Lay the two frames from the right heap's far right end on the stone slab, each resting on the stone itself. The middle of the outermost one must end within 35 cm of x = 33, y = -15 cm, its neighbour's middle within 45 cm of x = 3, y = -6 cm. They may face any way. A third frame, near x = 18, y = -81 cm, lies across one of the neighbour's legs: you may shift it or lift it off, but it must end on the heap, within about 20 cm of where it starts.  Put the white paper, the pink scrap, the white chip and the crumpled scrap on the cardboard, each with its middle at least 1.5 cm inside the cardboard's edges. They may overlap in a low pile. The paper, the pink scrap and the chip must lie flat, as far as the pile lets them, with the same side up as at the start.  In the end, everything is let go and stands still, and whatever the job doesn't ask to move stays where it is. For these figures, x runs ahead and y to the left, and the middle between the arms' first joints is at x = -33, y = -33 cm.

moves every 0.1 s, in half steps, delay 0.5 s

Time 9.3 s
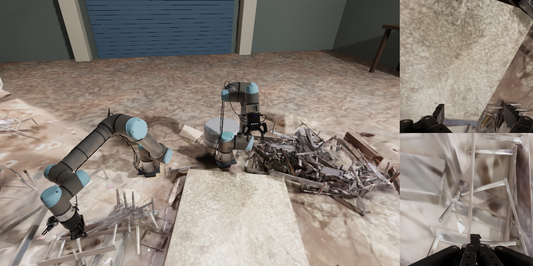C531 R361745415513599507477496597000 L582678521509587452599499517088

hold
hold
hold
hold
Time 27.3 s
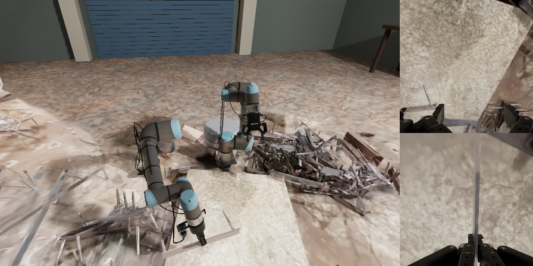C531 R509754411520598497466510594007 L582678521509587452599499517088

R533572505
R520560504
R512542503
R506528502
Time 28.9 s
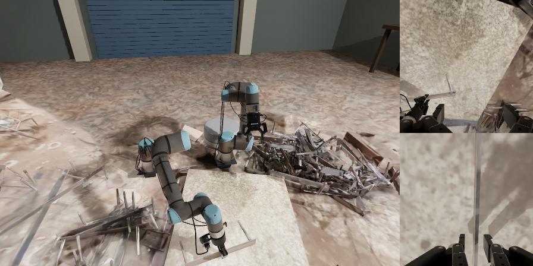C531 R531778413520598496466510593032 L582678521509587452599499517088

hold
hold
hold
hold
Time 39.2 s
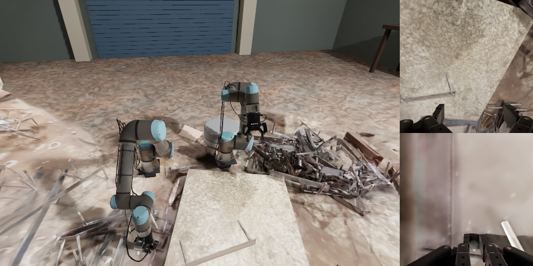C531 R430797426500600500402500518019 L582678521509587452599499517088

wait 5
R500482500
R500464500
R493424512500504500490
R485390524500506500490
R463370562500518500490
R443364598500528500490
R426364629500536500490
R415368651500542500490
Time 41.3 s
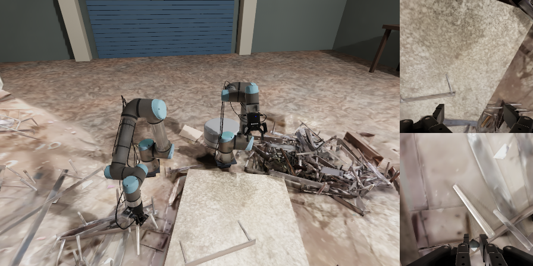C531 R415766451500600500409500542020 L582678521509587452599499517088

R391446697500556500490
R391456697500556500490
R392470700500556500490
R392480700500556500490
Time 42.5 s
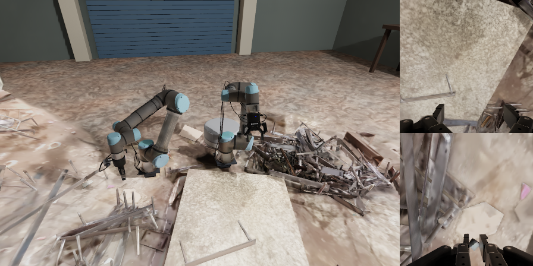C531 R376747518500600500455500589020 L582678521509587452599499517088

R505642509
R506608507
R505578504
R506558502
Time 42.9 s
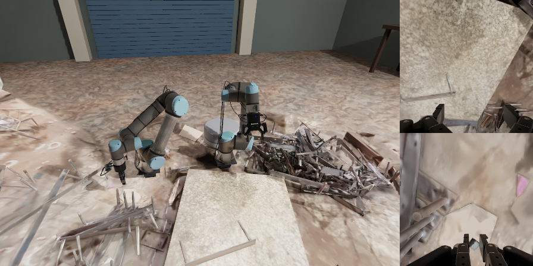C531 R371768525500600500462500592020 L582678521509587452599499517088

R504538502
R504524502
R502514501
R502506501
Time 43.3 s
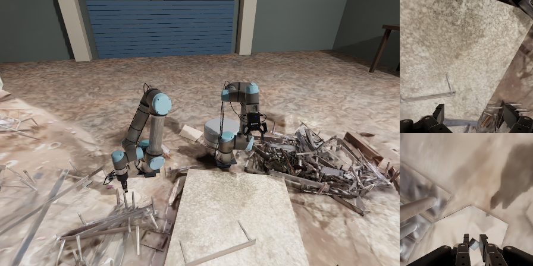C531 R371787526500600500462500592020 L582678521509587452599499517088

hold
hold
hold
hold
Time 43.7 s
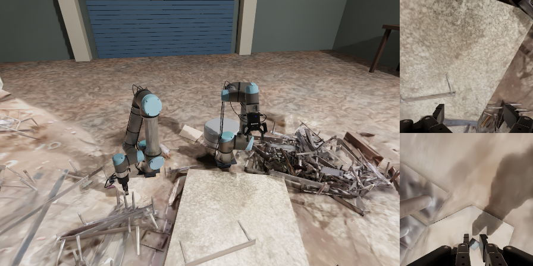C531 R372792526500600500462500592020 L582678521509587452599499517088

R502500501500500500514
R500500500500500500513
R500500500500500500513
R500500500500500500513
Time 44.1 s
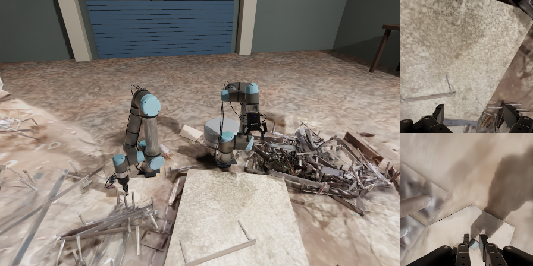C531 R372793527500600500462500592020 L582678521509587452599499517088

R500500500500500500507
hold
hold
hold
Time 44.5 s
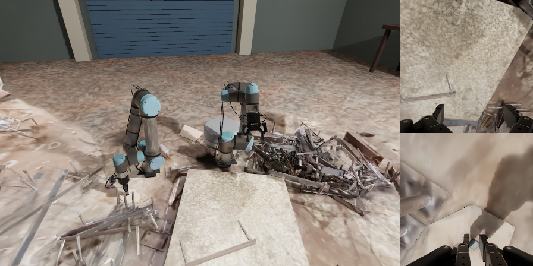C531 R372793527500600500462500592022 L582678521509587452599499517088

hold
hold
hold
hold
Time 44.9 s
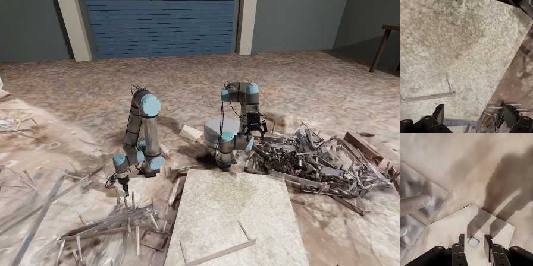C531 R372793527500600500462500592032 L582678521509587452599499517088

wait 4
R500484500
R500466500
R498424499
R496386498
R491358496
R484340496
R476358494500522500511
R470380494500542500511
R452420491500576500511
R435452485500602500511
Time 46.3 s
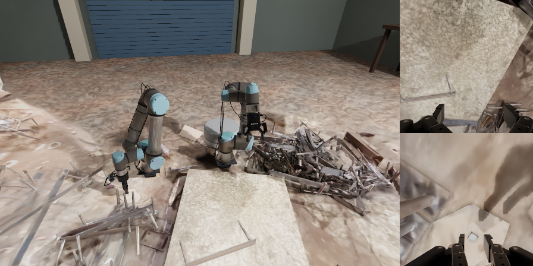C531 R372786526500600500462500592032 L582678521509587452599499517088

R419484485500620500500
R410508488500632500500
R405524494500638500500
R404534501500642500500
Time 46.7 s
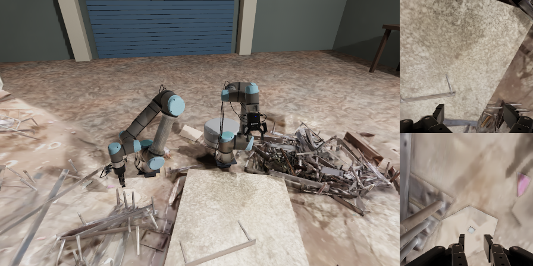C531 R369769526500600500468500595037 L582678521509587452599499517088

R407538510500642500500
R410540518500644500500
R419538527500640500500
R429538535501636498500
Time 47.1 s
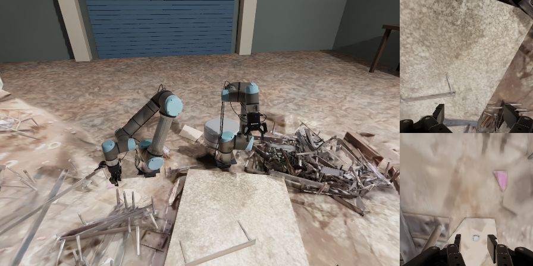C531 R361765524500600500514500599044 L582678521509587452599499517088

R439538546501636498500
R447538554501638498500
R458540563501640498500
R465542568500642500500
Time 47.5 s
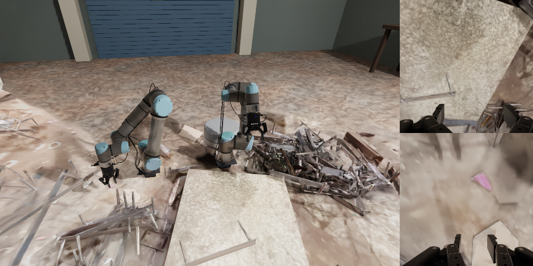C531 R350770525501600500567499574044 L582678521509587452599499517088

R469542569500642500500
R469542567500642500500
R468542565500644500500
R466542560500644500500
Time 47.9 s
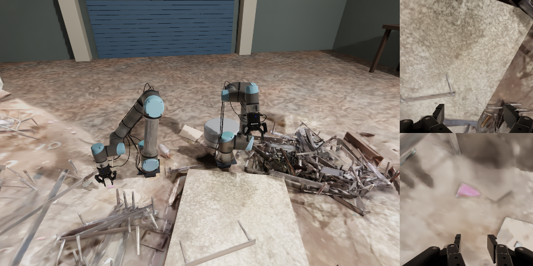C531 R342774530501600500597499526044 L582678521509587452599499517088

R467540553498640499500
R468538545498636499500
R473546538498608499500
R476554531498584499500
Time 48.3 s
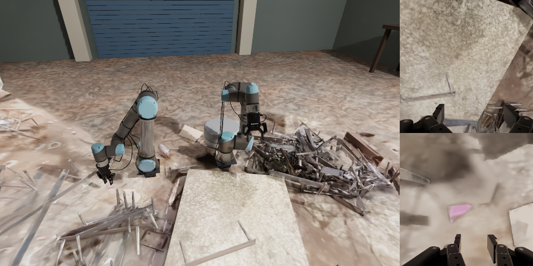C531 R338779538501600499595499467044 L582678521509587452599499517088

R484560522501554498500
R490564513501532498500
R494560508501518498500
R498554506500508500500
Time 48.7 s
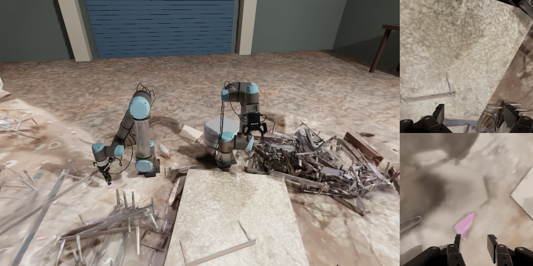C531 R334784544500600499561499421044 L582678521509587452599499517088

R498538504
R501526503
R500514500
R500508500
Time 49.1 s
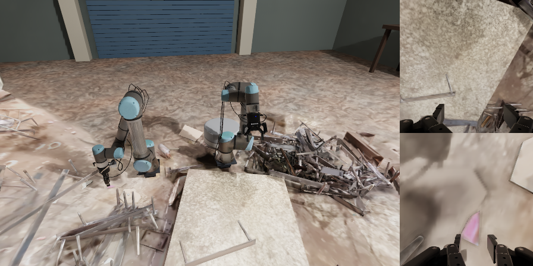C531 R331791547500600498537498407044 L582678521509587452599499517088

hold
hold
hold
hold
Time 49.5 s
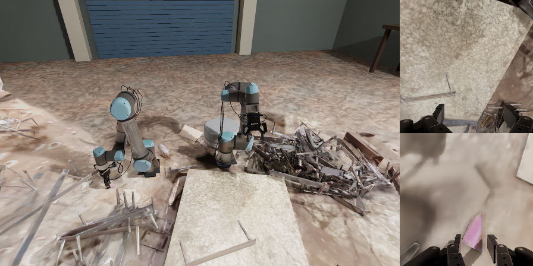C531 R331796548500600498535498406044 L582678521509587452599499517088

hold
hold
R500498504
R500498506
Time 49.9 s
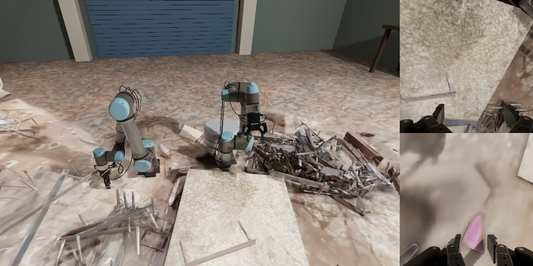C531 R331797548500600498535498406044 L582678521509587452599499517088

R500498506
R498498504
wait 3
R499500502
hold
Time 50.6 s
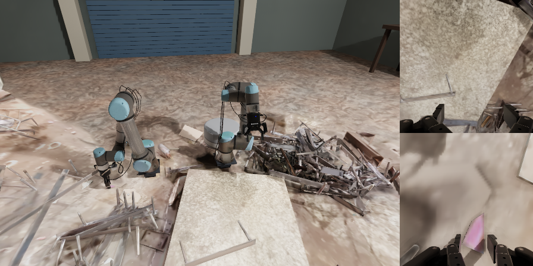C531 R331797548500600498535498406044 L582678521509587452599499517088

R500502500
hold
hold
R500504500
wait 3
R500502500
hold
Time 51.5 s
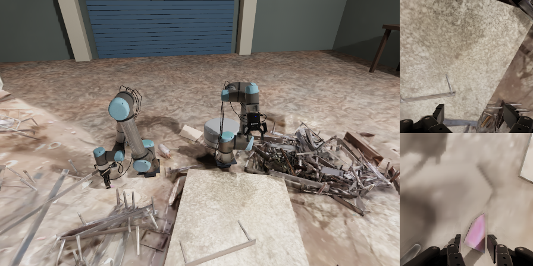C531 R331797549500600498535498406044 L582678521509587452599499517088

hold
R500502500
hold
hold
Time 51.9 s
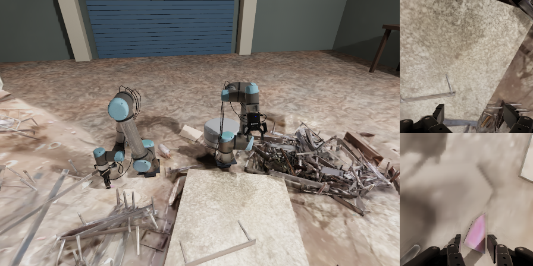C531 R331797549500600498535498406044 L582678521509587452599499517088

hold
R500502500
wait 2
R500502500
hold
R500502500
hold
R500502500
hold
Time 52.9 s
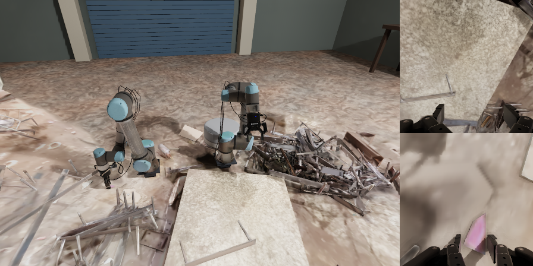C531 R331798549500600498535498406044 L582678521509587452599499517088

R500502500
hold
R500502500
hold
R500502500
R500500500
hold
R500498500
R502496501
R502494501
R502492501
